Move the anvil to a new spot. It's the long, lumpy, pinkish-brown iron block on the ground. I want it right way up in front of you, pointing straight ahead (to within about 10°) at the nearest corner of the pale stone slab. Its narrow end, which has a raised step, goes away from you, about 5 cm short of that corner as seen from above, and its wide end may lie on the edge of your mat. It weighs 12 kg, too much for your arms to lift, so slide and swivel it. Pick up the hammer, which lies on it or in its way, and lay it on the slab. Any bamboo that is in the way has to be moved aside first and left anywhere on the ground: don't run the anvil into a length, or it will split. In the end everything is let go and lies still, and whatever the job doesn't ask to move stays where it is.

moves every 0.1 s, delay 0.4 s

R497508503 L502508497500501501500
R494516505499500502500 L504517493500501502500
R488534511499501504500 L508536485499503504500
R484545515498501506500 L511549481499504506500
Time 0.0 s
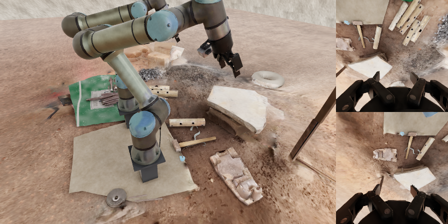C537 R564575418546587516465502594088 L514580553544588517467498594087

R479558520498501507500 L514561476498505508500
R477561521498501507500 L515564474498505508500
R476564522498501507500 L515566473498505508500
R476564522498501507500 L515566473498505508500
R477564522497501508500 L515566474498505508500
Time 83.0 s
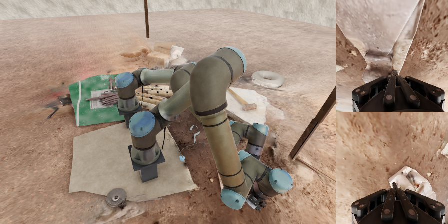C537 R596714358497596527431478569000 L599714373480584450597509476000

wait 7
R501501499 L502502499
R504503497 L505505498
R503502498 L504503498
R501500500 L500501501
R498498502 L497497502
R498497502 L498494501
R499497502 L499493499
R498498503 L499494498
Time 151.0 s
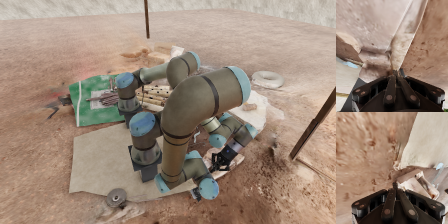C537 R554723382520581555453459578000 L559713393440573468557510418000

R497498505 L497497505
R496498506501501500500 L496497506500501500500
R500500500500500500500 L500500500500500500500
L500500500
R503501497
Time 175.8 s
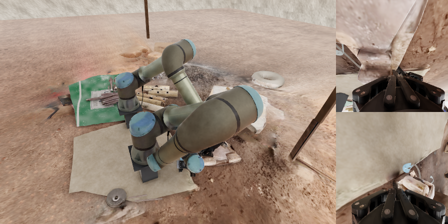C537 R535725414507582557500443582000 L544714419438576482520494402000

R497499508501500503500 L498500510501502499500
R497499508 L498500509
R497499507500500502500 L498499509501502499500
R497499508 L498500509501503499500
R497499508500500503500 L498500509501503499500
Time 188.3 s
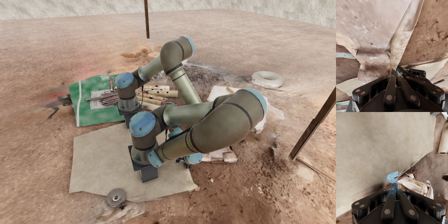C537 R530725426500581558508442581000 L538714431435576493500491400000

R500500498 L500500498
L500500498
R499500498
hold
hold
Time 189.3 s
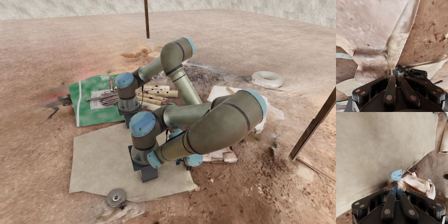C537 R530725424500581558508442581000 L539714429435576493501491400000

R500502508501496504500 L501504506
R501501503 L500501505
R501499501 L499499504
R501500501 L499498503
R500499503 L500498503
R499498503 L500498504
R498498505 L499498505500501500500
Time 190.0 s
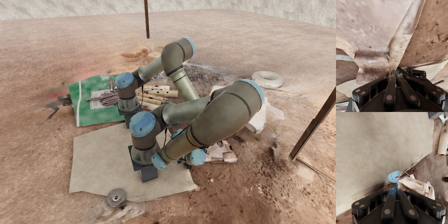C537 R529725427494580560507441580000 L539716431435575493500490401000

R497497506 L498497506
R497498506 L498497506500502501500
R496498507502500501500 L498497507
R496498507 L498498507500502501500
R496498508 L498499507500502500500
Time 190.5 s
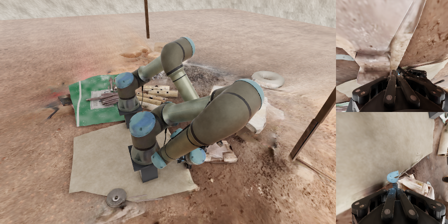C537 R529725427495581559507442581000 L538715431435575492499489401000

R498498507 L498498507500503500500
R497499508 L497498508
R497499507502501501500 L497498507501502501500
R497499507 L498498507
R500500500500500500500 L500500500500500500500
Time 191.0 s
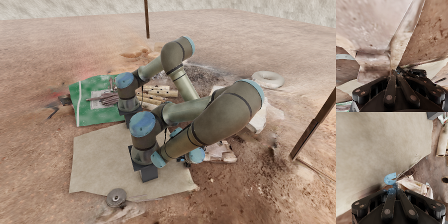C537 R528725429494580560507441580000 L538714433434575494497489401000

R500500500 L500500500
R503500492 L502501494
R504501489 L501500496
R504501490 L501500495
R502500493 L500500498
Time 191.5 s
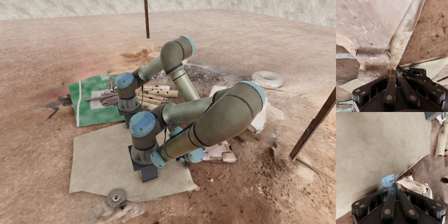C537 R527724431494580560508440580000 L537714434434575495495489401000

R501500497 L500500498
R501500497
R501500498
R501500498
R501501499
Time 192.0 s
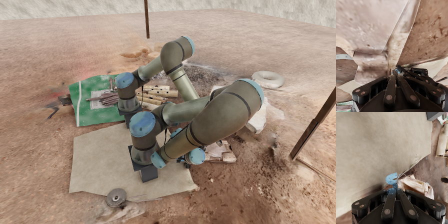C537 R528724428494580560508440580000 L538714433434575495495489401000

R501501499
hold
hold
hold
R501503504500501500500 L500503502501501501500
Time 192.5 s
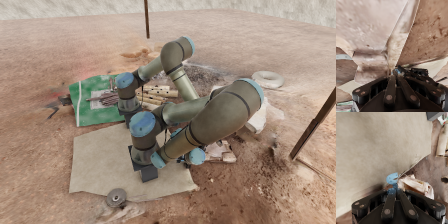C537 R528725427494580560507441580000 L538714432434575495495489401000

R501505508501502500500 L500507505
R501504509 L501506506
R500501506 L501502505
R500500504 L500500504
R500500504 L499499504
R499499505 L499499504
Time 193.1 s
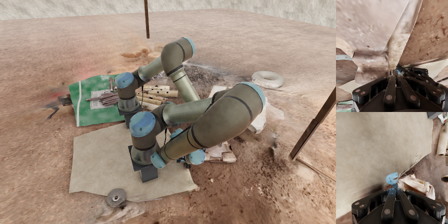C537 R528726429495580560509440580000 L537715433433574496495489401000

R498498505 L499498505
R497497505 L499498506501501501500
R497497505 L499497507
R497498506502500501500 L498498508501502501500
R500500500500500500500 L500500500500500500500
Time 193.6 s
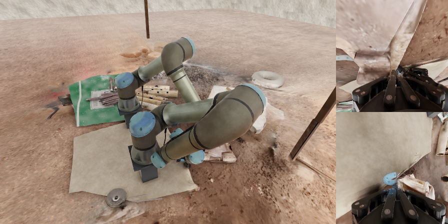C537 R529726430495580560509440580000 L537716434433574496495489401000

hold
R504502493 L503503492
R501501496 L501502495
R501501496 L501502496
R499500498 L500501498
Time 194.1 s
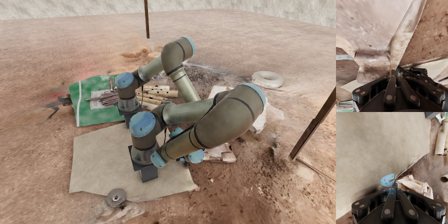C537 R528725431495579561509440579000 L537715435433574496494489401000

L500500498
R499499499 L501500498
hold
hold
hold
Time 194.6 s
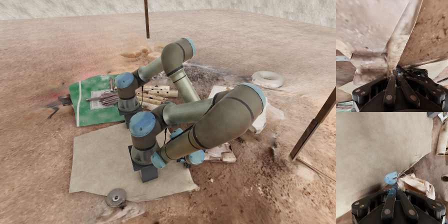C537 R529726429495580560509440580000 L537716433433574496494489401000

hold
R498501504 L500501504
R497502507501500501500 L500501508501501500500
R497502507 L500500509
R499501505 L500499506
R500500503 L500498503
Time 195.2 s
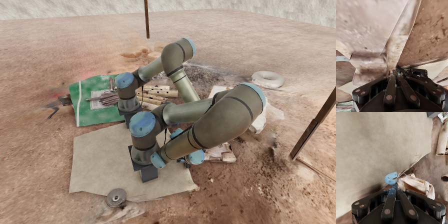C537 R529726429495580560509440580000 L537716432433574496494489401000

R501500503 L500497503
R500499503 L499497504
R498498504 L499497504
R498498504501500500500 L498497505500501501500
R497498506 L498497506
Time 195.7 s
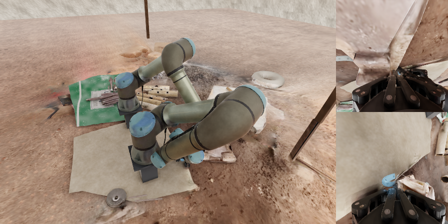C537 R528726431494579561509440579000 L537716435433574497494490401000

R497498507503501501500 L498497507500502501500
R497498507503501501500 L498498508
R500500500500500500500 L500500500500500500500
R500500500 L500500500500500500500
R501499497 L501500498
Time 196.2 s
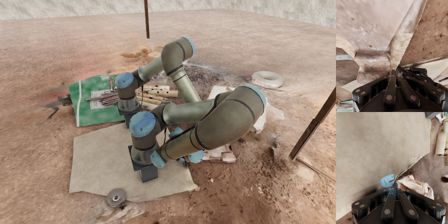C537 R528725432494579561509440579000 L537715436432574497493489401000

R504502494 L502500497
R503502494 L502500496
R502501494 L500500497
R500500497 L500500497
L500500498
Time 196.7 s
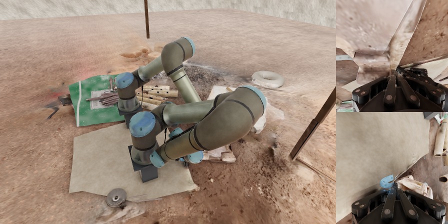C537 R527725432494579562510439579000 L537715435432574497492489401000

hold
hold
hold
hold
R500493500500501504500 L503500500503497502500
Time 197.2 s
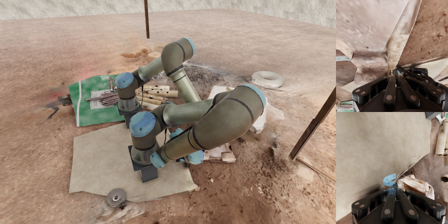C537 R528725430494579561509439579000 L537715434432574497492489401000

R499485500499502507500 L505500500505494505500
R500479500498503510500 L506500501506493505500
R499479502498503511500 L505500502504495504500
R498484507498503511500 L503500502502497501500
R497489512499502510500 L502500501
R498495513499502507500
R500497512499501505500
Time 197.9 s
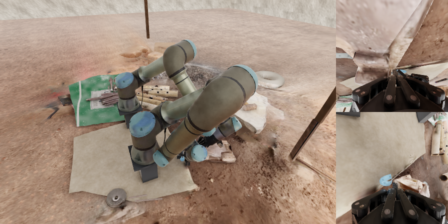C537 R527720430489579561517441579000 L538715434429570497499494400000

R501499508 L501498501
R501499506 L501498502
R501499503 L500499503
R501499503 L500499504
R501499502 L500500503
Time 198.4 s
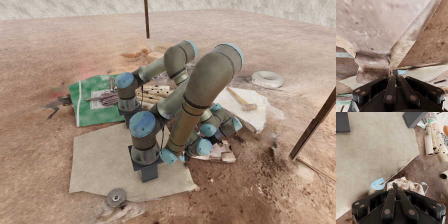C537 R526716435480578559527446580000 L539716435429570496501495400000

hold
hold
hold
hold
hold
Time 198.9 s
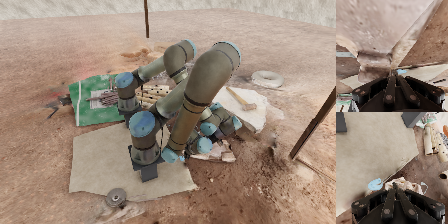C537 R526716436480578559527446580000 L539715435429570496501495400000

L500500501
R501500501
hold
hold
hold
hold
hold
L500499501
hold
L500500502
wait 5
L500500501
hold
L500500502
L500500503
L500500503
L500500502
L500500502
L500500502
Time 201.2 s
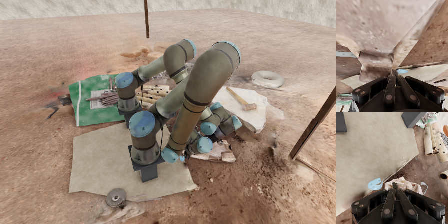C537 R527716436480578559527446580000 L539715436429570496501495400000

L500500502
L500500502
L500500502
L500500502
L500500502
L500500502
L500500502
L500500502
L500500502
R499498502 L499500503
R498498503 L498499504
R497497505501501500500 L497498505501501501500
R497497506 L497498506
R497497507501502501500 L497498507501502501500
R497497507 L498499507
R497497507501502500500 L498498507501502501500
R497497507501502500500 L498498507501502501500
R497497507 L498498507
R498498507501502501500 L498500507500502500500
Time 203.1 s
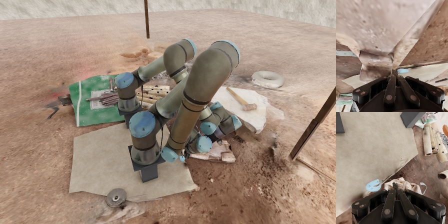C537 R526715438481578560528446580000 L538714437429570497499495400000

R500500500500500500500 L500500500500500500500
R500500500
L500500499
R500500498
R500500498 L500500498
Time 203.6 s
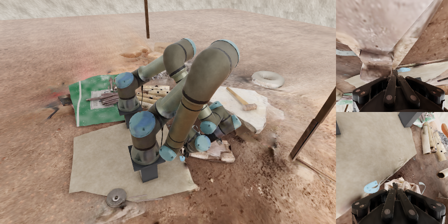C537 R526714439482578560529446579000 L538714439428570498497494400000

R500500497 L500500497
R499500497 L500500497
R499501498 L499501498
hold
hold
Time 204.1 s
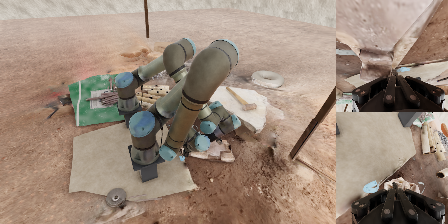C537 R526714439482578560529446579000 L538714439428569498497495400000

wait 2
R500505499 L502504499
R502511499 L504509498500501500500
R502509500 L504507500
R502503501 L501502502
R501498502 L500498503
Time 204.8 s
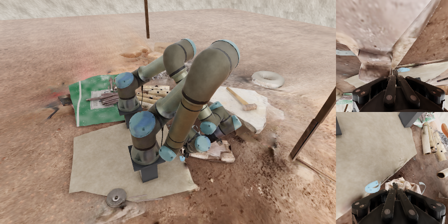C537 R526714438482578560529446579000 L538714438428569498497495400000

R500498503 L500497504
R500498503 L500497504
R499498504 L500497504
R499497504 L500497505
R498497505501501501500 L499497506
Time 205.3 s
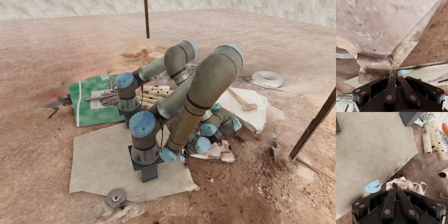C537 R526716438482578560529446579000 L538716438428569499497495400000

R499496505 L499497507501502501500
R499497506501502501500 L498497508
R499497506 L499498508501503501500
R499497507501502501500 L498499509
R498497507 L499499509501502501500
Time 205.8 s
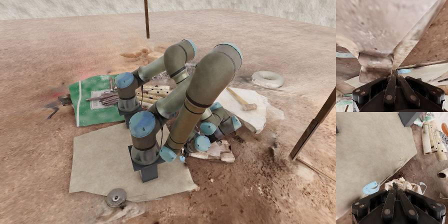C537 R526715440482578560530446579000 L538715439428569498497494400000

R498497507502502501500 L499498509
R499498507501502500500 L499498509501502502500
R499498507501503501500 L499499509
R499498507 L499499510501502501500
R500500500500500500500 L500500500500500500500
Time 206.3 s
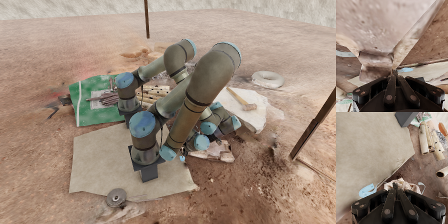C537 R525714442482577561533446577000 L537714441427569501494494400000

R500500500500500500500 L500500500
R501503496 L500500497
R502502497 L500500498
R502501495 L500500498
R500500497 L501500498
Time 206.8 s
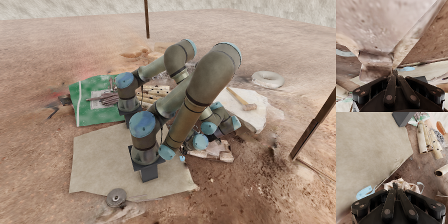C537 R525714443483577562535446576000 L537714442426568502492494400000

R500500497 L501500497
L501500497
hold
hold
hold
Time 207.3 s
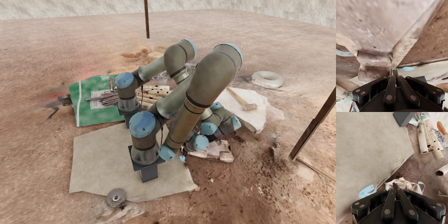C537 R525714442483577562535446576000 L537714441426568502493495400000

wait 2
R501505501 L502503501501500500500
R502510502501500499500 L503506502502501499500
R502508503 L503504504
R502502504 L501500505
R501497504 L500498505
R500497505 L499497506
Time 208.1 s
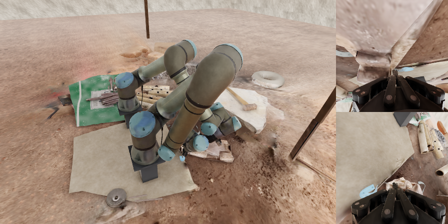C537 R525715442483577562535446576000 L537715441426568502493495400000

R499497505 L499497505
R499497505500501501500 L499496506500501501500
R499497505 L499497507
R499496506501502501500 L499497508501501502500
R499497507 L499499509501501501500
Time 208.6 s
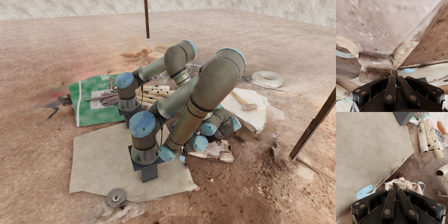C537 R525716443484576562535445576000 L537715442427568503492496400000

R499497508501502501500 L498498510501502502500
R499498507 L498499509501502502500
R500500500500500500500 L500500500500500500500
L500500500
R501502492 L499499502
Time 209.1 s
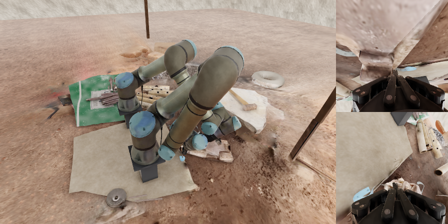C537 R525714445484576563536445575000 L537714444426567504491496401000

R501503494
R501502494 L500499500
R500500498 L500499498
R500500498 L500499498
R500501498 L500499498
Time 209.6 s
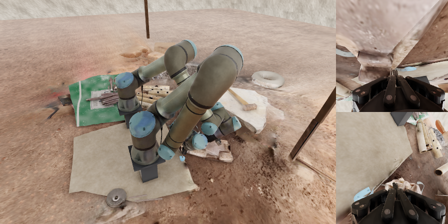C537 R525714444484576563537445575000 L537715443426567504491495401000

hold
hold
hold
hold
R501504502 L502504499
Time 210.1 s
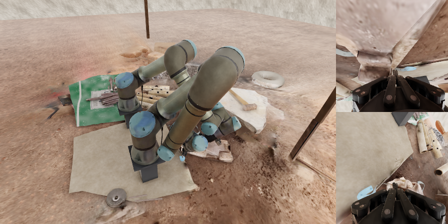C537 R525715443484576563536445575000 L537714443426567504490495401000

R501508505 L504507499500501499500
R502506506 L503506501
R501501505 L500503504
R501496504 L498500506
R500495505 L498499507
R499495505500501500500 L499498506501501501500
R499496505 L499499505
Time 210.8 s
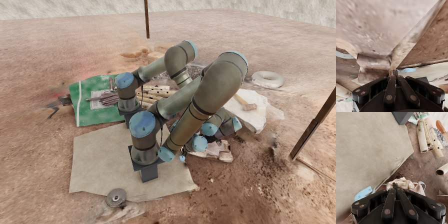C537 R525717444484576563536445575000 L538715443426568504490495401000

R499496505500502501500 L499499506
R499496507 L498501507501501502500
R499496507501502501500 L498500508
R499497507 L498500508501502502500
R500500500500500500500 L500500500500500500500
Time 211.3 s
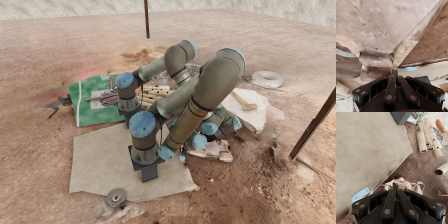C537 R525715446485577563537446575000 L537714444426567505489496401000

R500500500
R501501495 L502502493
L501501496
R501500498 L500502496
R500500498 L498502499
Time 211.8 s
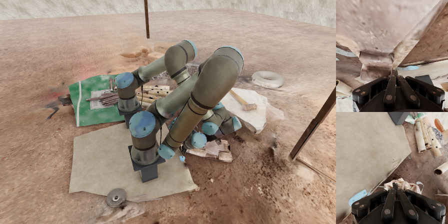C537 R524714447485576563539446575000 L537714445425566506488496401000

R500500497 L498502498
L499502499
L499502500
L499502500
L499502501
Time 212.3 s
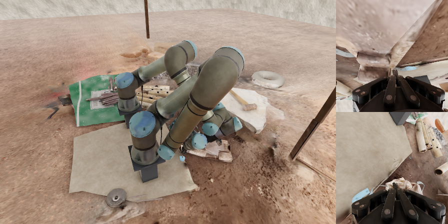C537 R524714446485576563538446575000 L538714443425566506489496401000

L499502501
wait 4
R500505500 L500504503
R501510500501501499500 L499508506500501499500
R501509501 L499506506
R502503502 L499502504
R501498503 L500498503
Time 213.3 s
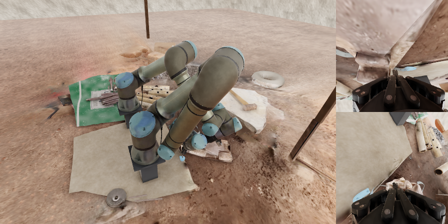C537 R524715445485576563538446575000 L537715443425566506489496401000

R501497503 L500497503
R501497503 L501496503
R500496504 L500496504
R499496505 L500497506
R499496505500501501500 L499497507501501501500
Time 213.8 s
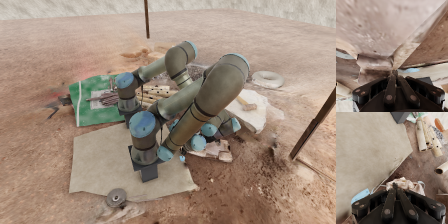C537 R524716446486576563538445574000 L537717445426567506488496401000

R500500500500500500500 L500500500500500500500
R500500500 L500500500
L500501497
L501501494
R500500499 L501501493
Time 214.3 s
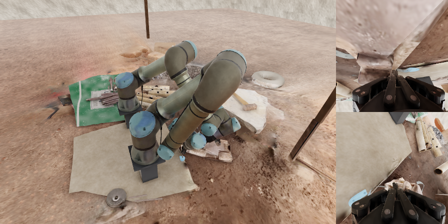C537 R524715447486576563539446574000 L536716445426567506487495401000

R499500498 L501501493
R499500498 L500500496
L500500497
hold
hold
